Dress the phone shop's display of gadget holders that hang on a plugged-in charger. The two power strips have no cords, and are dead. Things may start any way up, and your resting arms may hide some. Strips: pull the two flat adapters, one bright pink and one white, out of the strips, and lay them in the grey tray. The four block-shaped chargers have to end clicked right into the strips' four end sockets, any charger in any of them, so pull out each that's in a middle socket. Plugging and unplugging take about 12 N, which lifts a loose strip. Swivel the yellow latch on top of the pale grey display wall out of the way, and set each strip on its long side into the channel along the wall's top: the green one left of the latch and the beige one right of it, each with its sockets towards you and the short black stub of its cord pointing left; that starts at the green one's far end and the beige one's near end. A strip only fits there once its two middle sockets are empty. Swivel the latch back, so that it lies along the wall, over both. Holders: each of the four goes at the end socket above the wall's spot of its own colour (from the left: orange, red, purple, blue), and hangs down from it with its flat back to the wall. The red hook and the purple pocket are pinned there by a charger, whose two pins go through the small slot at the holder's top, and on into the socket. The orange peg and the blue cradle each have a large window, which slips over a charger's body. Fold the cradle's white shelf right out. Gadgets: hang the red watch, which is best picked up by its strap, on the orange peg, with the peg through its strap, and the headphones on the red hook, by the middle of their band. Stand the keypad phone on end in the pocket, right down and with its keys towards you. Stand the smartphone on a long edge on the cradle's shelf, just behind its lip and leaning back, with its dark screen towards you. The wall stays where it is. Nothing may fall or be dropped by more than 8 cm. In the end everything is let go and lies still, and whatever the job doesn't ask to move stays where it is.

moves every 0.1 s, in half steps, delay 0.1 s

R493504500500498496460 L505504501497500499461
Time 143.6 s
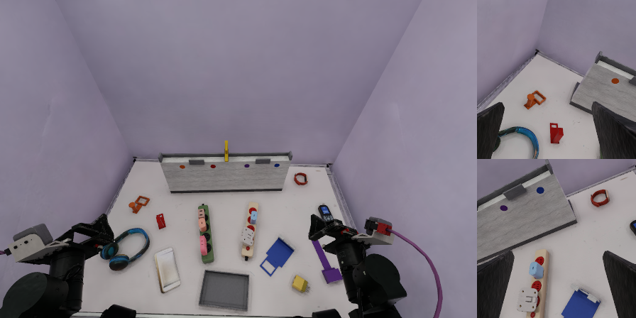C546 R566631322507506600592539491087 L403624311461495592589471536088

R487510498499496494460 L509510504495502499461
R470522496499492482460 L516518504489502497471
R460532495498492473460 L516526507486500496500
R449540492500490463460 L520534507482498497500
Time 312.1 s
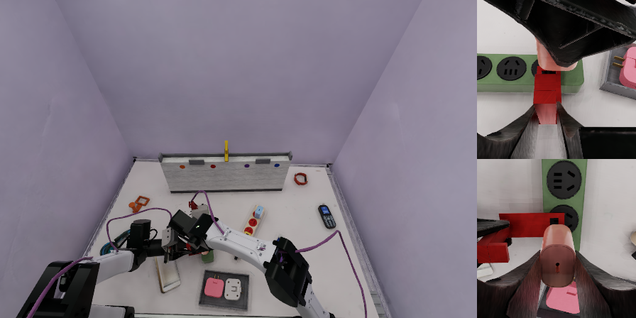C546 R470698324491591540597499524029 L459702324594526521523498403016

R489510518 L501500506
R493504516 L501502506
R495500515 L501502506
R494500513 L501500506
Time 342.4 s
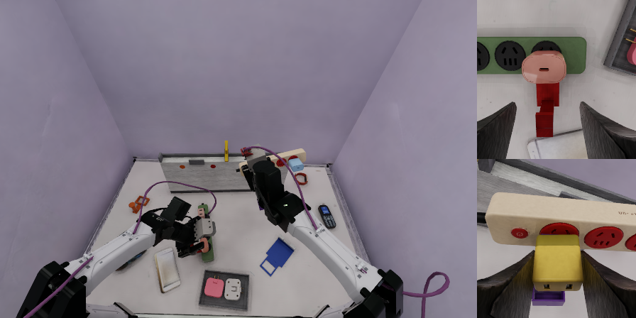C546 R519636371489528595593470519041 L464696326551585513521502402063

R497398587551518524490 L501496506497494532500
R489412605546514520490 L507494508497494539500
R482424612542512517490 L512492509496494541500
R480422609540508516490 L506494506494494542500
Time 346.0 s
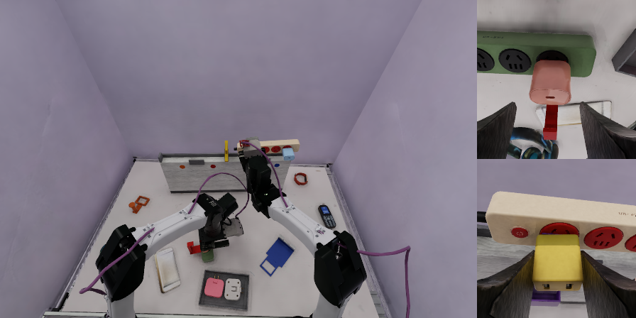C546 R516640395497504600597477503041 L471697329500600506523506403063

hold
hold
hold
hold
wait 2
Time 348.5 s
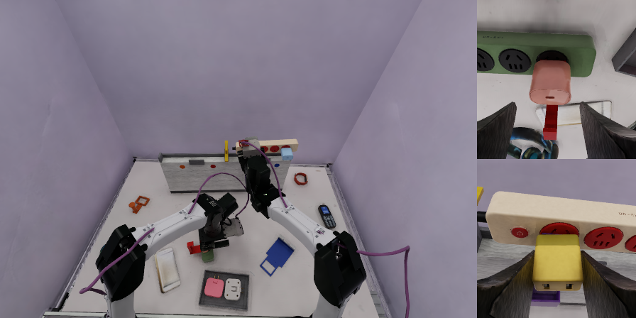C546 R514639394496503600598478505041 L471697329500600506523506403063

R490498490
R488498491
R490500490
R489504493
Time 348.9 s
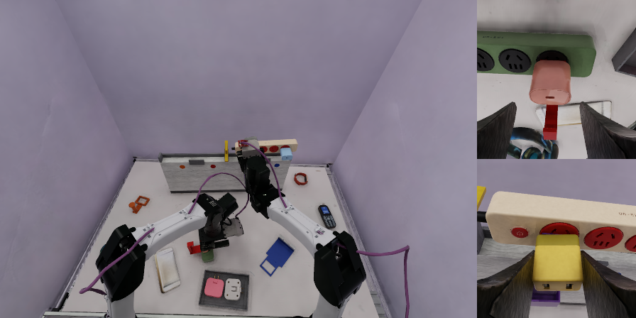C546 R514639394496503600598478505041 L471697329500600506523506403063

R490510494500500500490
R491516496
R490522499499500498490
R491526501496500498490
R489532502
R488534503
R489540504495500496490
R487546505494500494490
R486552508493500495490
R486554508493500495490
R484560509492500493490
R483566510491500492490
R484570512489500493490
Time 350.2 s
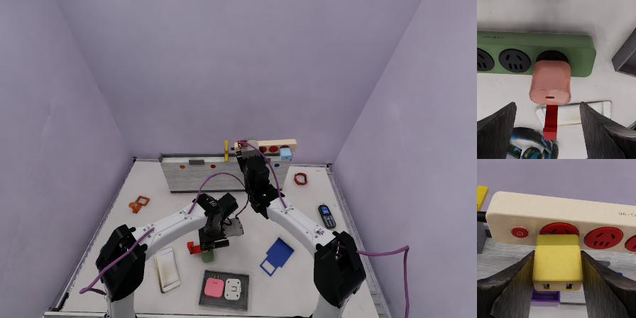C546 R513639394495503600597478505041 L471697329500600506523506403063

R484570512491500492490
R484568512491500492490
R483568510491500492490
R483568510491500492490
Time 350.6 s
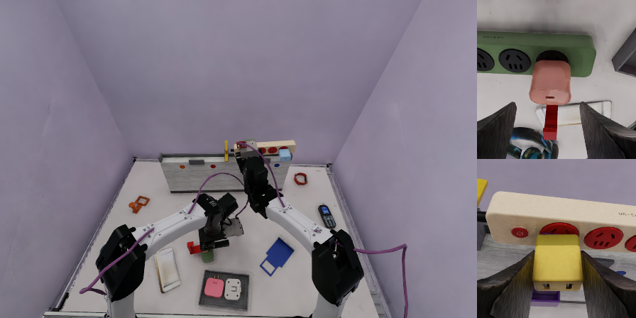C546 R513642395495505600597477506041 L471697329500600506523506403063

R483570510491500492490
R483570510491500492490
R484568509491500492490
R484566509491500492490
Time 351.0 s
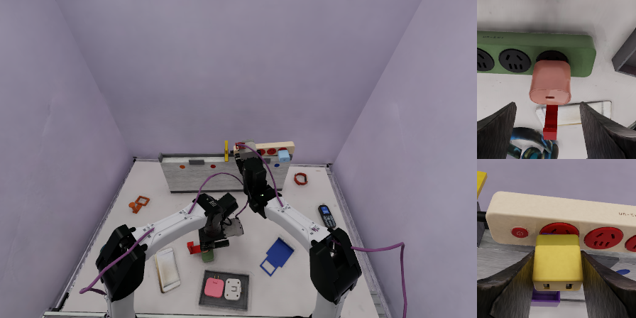C546 R512645395495507600597477506041 L471697329500600506523506403063

R486562508492500493490
R486556508492500493490
R486552508494500494490
R484550509494500494490
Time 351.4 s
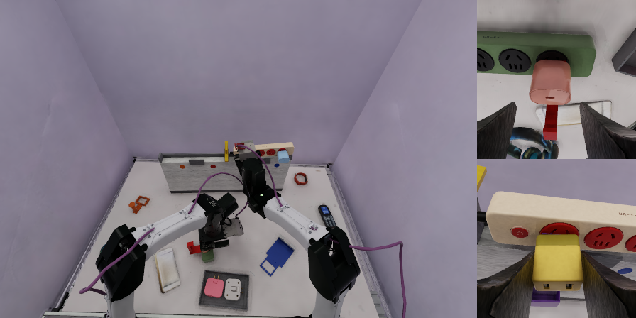C546 R512646396495508600597476506041 L471697329500600506523506403063

R485548511494500494490
R484548512495500496490
R484546512497500495490
R485542513
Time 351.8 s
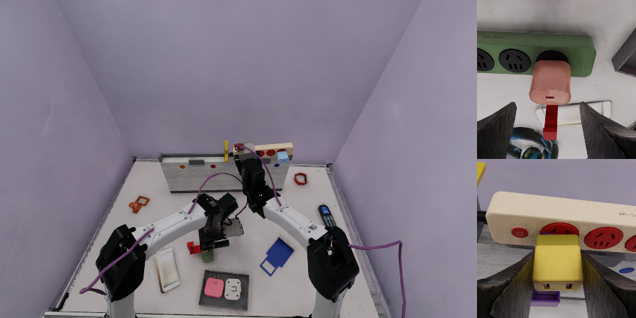C546 R512647396495508600597476507041 L471697329500600506523506403063

R485538513
R485534513
R485530513
R484528516501498497490
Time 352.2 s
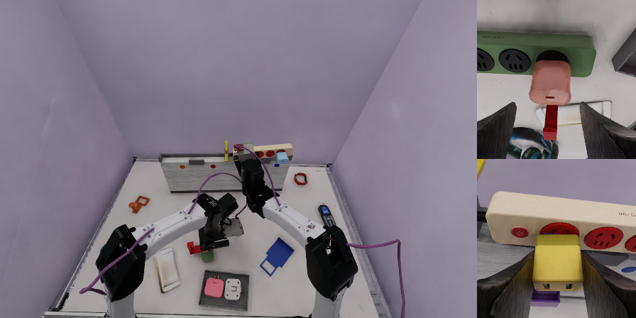C546 R512649396495509599597475507041 L471697329500600506523506403063

R484526516
R484524516
R487522514
R489520513
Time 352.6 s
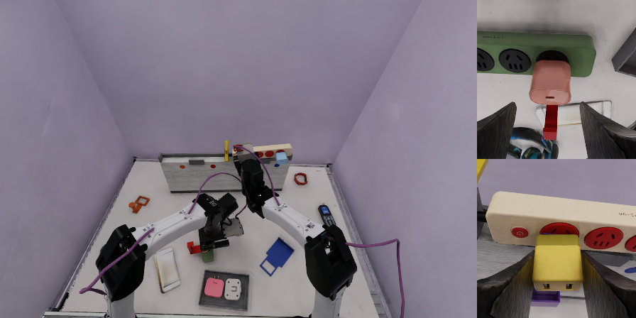C546 R511650397494510599597475508041 L471697329500600506523506403063

R489520513
R489520513
R491518512
R493516508
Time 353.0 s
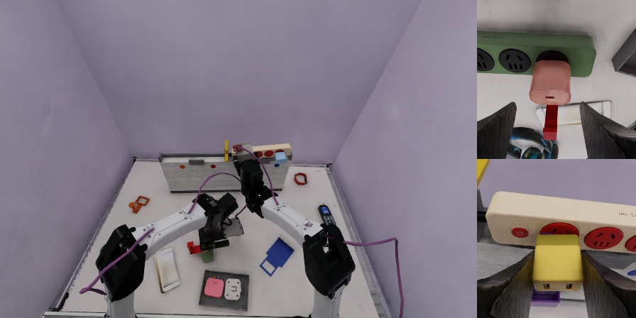C546 R510650398495508600597475507041 L471697329500600506523506403063

R495514503
R497510502
R497510502
R497510502 L502512499497500502500
R496510500 L502524499495500503500
R497510502 L502536499491500505500
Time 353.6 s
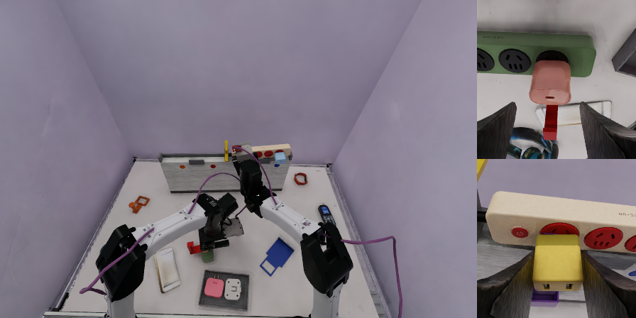C546 R510651398495508600597475506041 L471697329500600505523505403063

R497510502 L502538499491500505500
R497510502 L502530499493500504500
R497510502 L502524499
R497508502 L504520500497500502500
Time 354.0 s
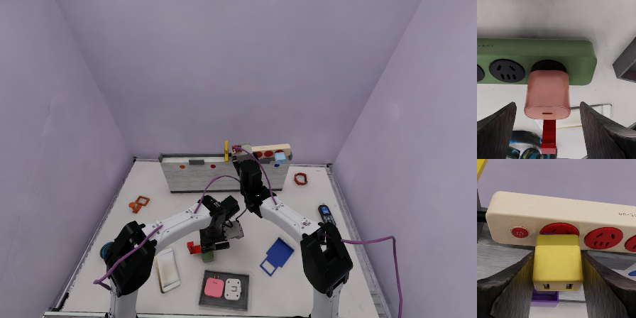C546 R510651398496508600597475506041 L471702329496600501523502403063

R497510502 L502522499
R497510502 L501522497
R497510502 L501522497495500503500
R497510502 L501522497495500503500
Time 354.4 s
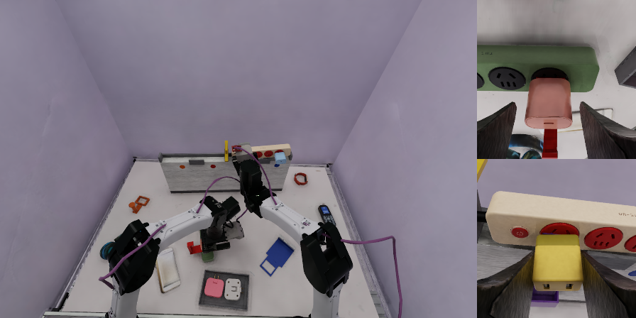C546 R510651398496508600597475506041 L472704329495600501523502403063

R497510502 L500522496495500503500
R497510502 L501516497
R497510502 L502508499
R497510502 L502504499
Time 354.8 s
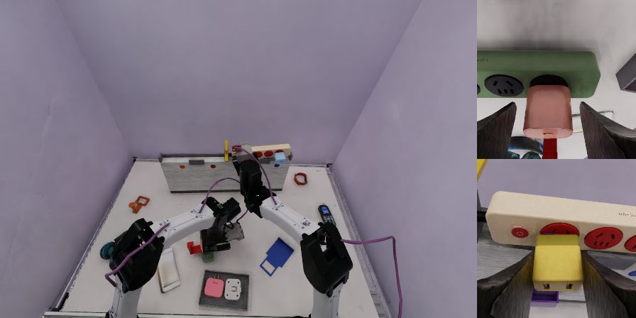C546 R510651398496508600597475506041 L471706329494600499523501403063

R497510502 L501504497
R497510502 L501504497
R497510502 L501504497
R497510502 L501504497
R497510502 L501504497
R497508502 L501504497
R497508502 L500504496
R497510502
R497510502
R497510502
R497508502
R497510502
R497510502
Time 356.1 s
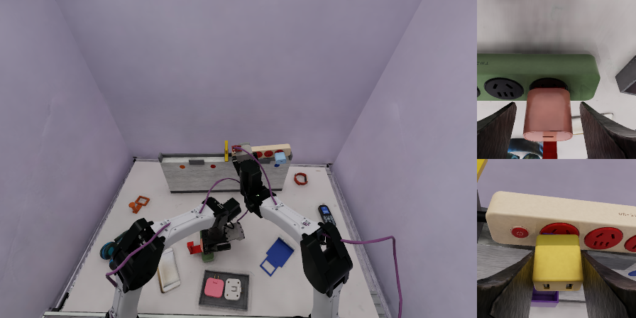C546 R510651398496508600596474506041 L472707329494600499523500403063

R497508502
R497510502
R497510502
R497508502
R497508502
R497510502 L500498500500500500460
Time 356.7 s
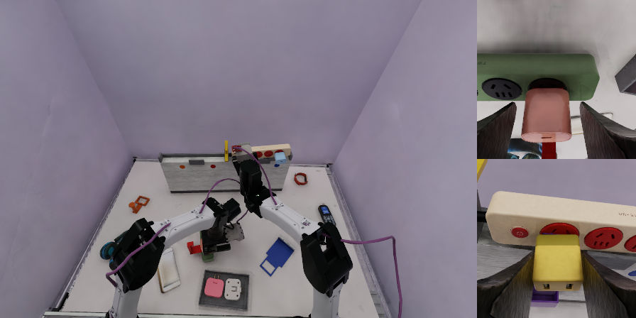C546 R510651398496508600596474506041 L472707329494600499523500403063

R497510502 L501498502500500500460
R497510502 L498498501500500500460
R497510502 L500498500500500500460
R497510502 L501498502500500500460
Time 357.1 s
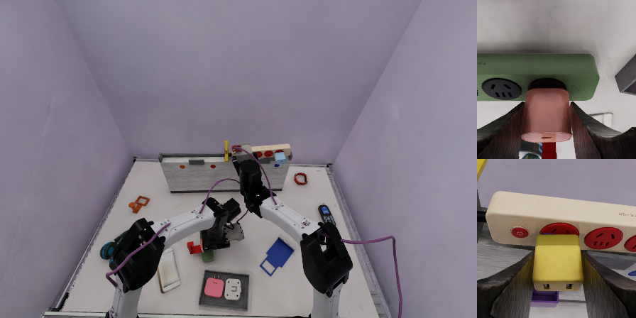C546 R510651398496508600596474506041 L472707329494600499523500403043

R497510502 L500498500500500500460
R497510502
R497510502
R497510502
R497510502
R497508502
R497510502
R497508502
R497510502
R498512497
R499514494499498503490
R499516494499498505490
R498518492498498508490
R495522491497498511490
R493524492498498513490
R495528491496498514490
R495532491495498512490
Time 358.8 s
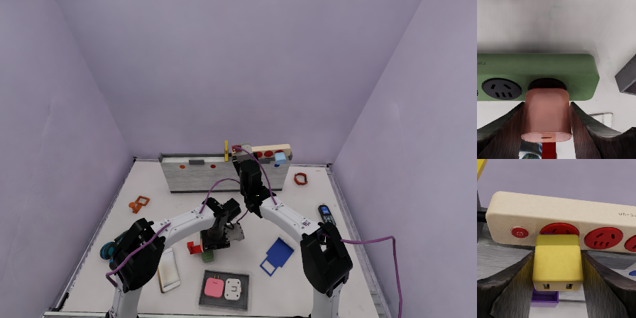C546 R510651398496508600597475506041 L472707329494600499523500403043

R497542490493498511490
R497552490492498509490
R498560489489498509490
R500566488487496510490
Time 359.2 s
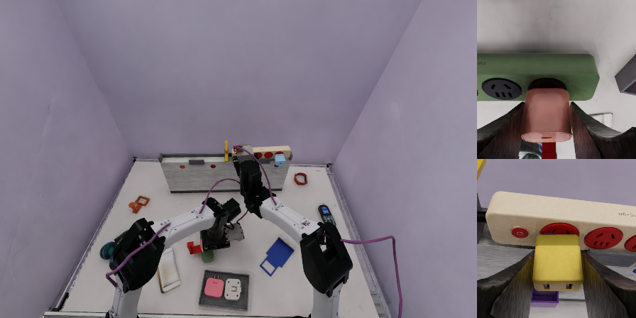C546 R510652398496508600598479505041 L472707329494600499523500403043

R499574487484496509490
R501580486482496508490
R503582485480496505490
R503582485479496503490
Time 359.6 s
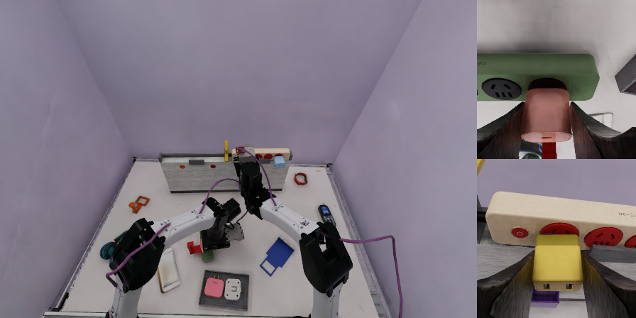C546 R510653398496507600599484505041 L472707329494600499523500403043

R504572486480496502490
R506564490483496503490
R505540493490496506490
R503514494497496511490
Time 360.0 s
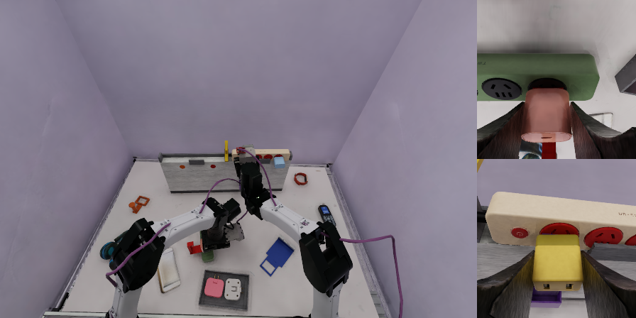C546 R510654398496507600599485505041 L472707329494600499523500403043

R501516495497496511490
R500516493497494511490
R500516493497494511490
R500516493496494509490
R500516493496494509490
R500516493496494509490
R498516492496494509490
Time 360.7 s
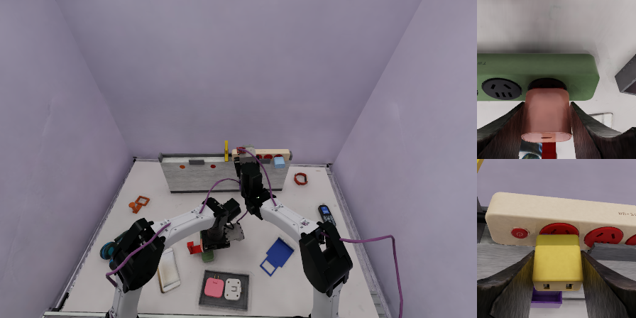C546 R510654398496507600599486505041 L472707329494600499523500403043

R498516492496494509490
R498516492495494507490
R498516492495494507490
R506526490493498504524
R512534489489500502524
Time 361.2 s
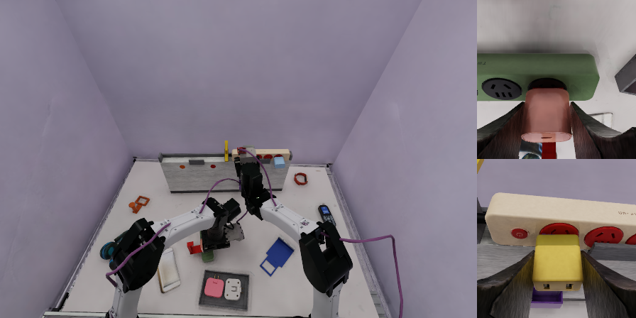C546 R510654398496507600599487505041 L472707328494600498523500403043

R512534489489500502523
R518548487485502497500
R519554485481504495500
R521558484480504493500
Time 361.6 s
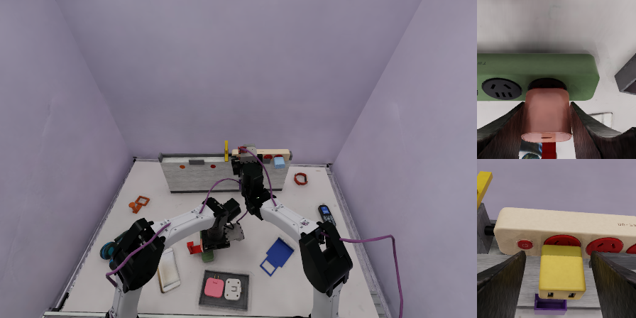C546 R509651399494502600599490506063 L472707328494600498523500403043

R521562481477504492500
R520562479477504492500
R520558479480504493500
R519548480480504493500
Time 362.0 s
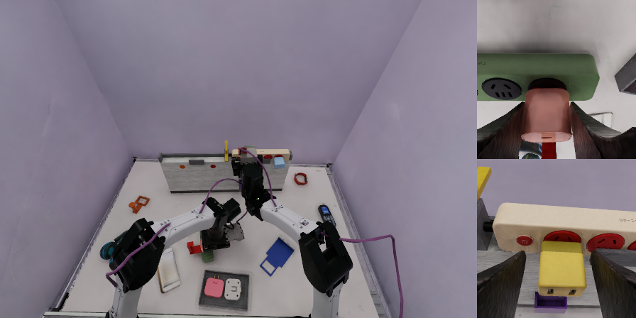C546 R509652398494503600599490506063 L472707328494600498523500403043

R519544473482504492500
R518538467483504494500
R519538452483504494500
R519534445483504494500
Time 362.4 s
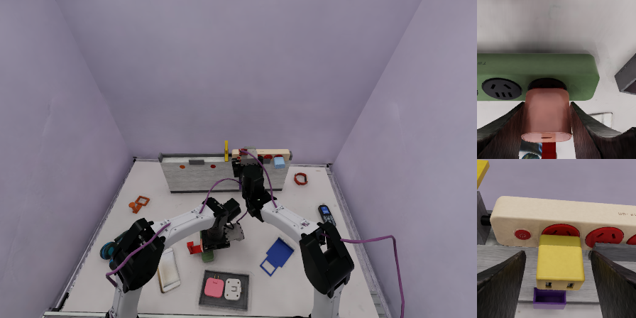C546 R510653397494504600599490506063 L472707328494600498523500403043

R516534447483504494500
R510532450485504495500
R508538454483504494500
R511544455482504492500
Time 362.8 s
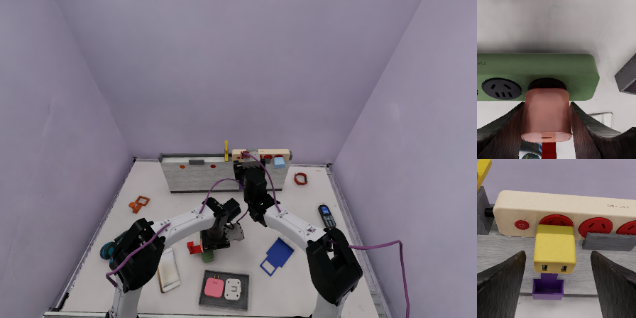C546 R511651392494503600599490506063 L472707328494600498523500403043

R513544458482506492500
R512544461482506492500
R512544461482506492500
R512546461482504492500
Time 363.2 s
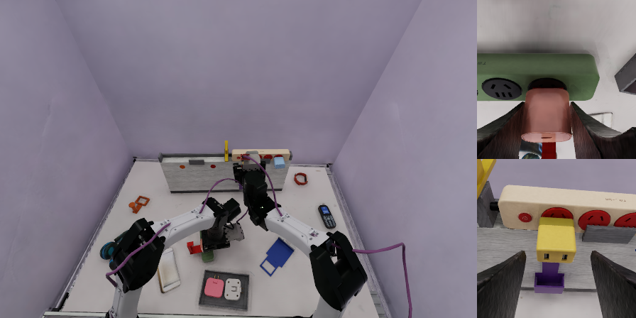C546 R511651389494503600599491506063 L472707328494600498523500403043

R513550462482504492500
R514548469483504491500
R513548474483504491500
R510548478483504491500
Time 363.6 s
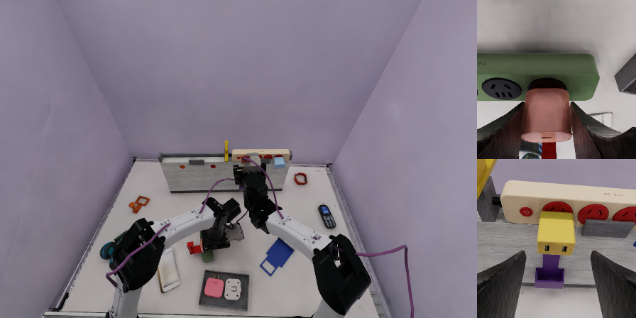C546 R511651387494504600599491507063 L472707328494600498523500403043

R510546481483504491500
R510544481484504493500
R510544481483506491500
R510542481484504493500
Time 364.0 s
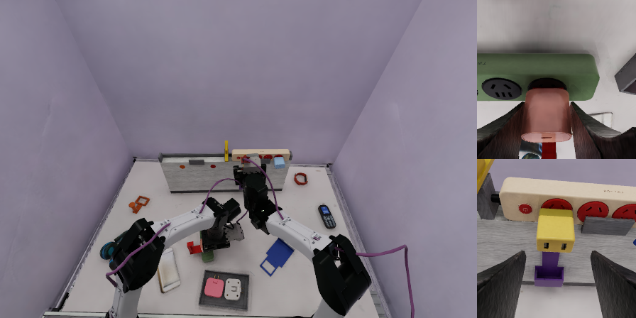C546 R512652386494505600599490506063 L472707328494600498523500403043

R508534486486504492500
R508526491490502494500
R505518497493502495500
R502512499
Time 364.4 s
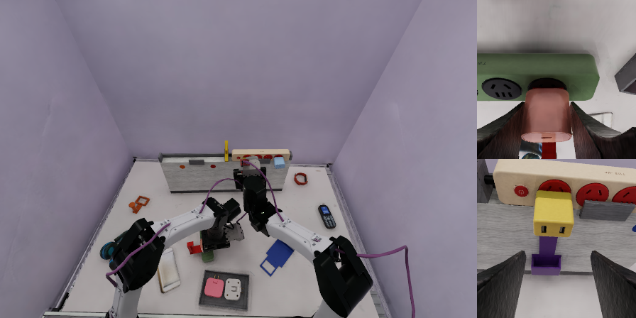C546 R512655384496510599599488505063 L472707328494600498523500403043

R500504500
hold
hold
R498496501
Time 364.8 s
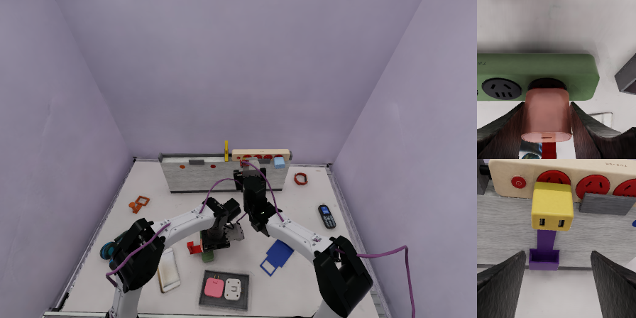C546 R513657384497512599599487505063 L472707328494600498523500403043

R498496501
R498496501
R498496501
R499496503
R498496501
R498496501
R498496501
R498496501
R498496501
R498496501
R506498499501500502523 L500492500
R514502496498500501523 L500484500
R528506493498500501518 L499464498
